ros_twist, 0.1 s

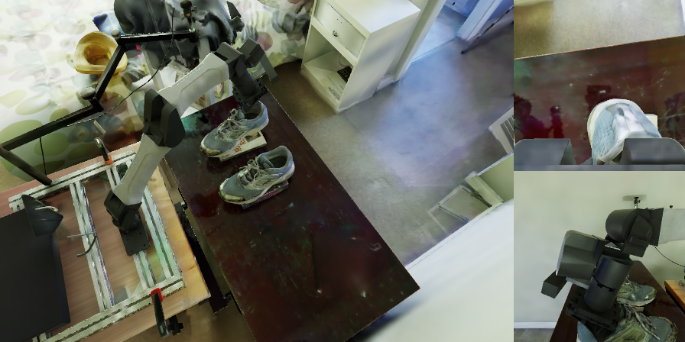R 488 181 108, 36 -3 -93, -7 -100 0, 10. Camera 234 -416 932, 20 40 -90, 90 -44 0

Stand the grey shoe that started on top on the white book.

twist: {linear: {x: 0.003, y: 0.003, z: 0.005}, angular: {x: 0.00, y: 0.00, z: 0.00}}
gripper: {position: 0.000}
